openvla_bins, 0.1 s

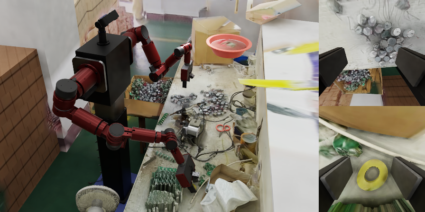R 175 402 1636, 43 80 41, -25 54 -80, 60. L 189 -164 2274, 1 81 59, -33 56 -76, 78. Camera 1276, 0 -83 -56

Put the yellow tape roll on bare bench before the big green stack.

128 128 128 128 128 128 191 128 128 128 128 128 128 254
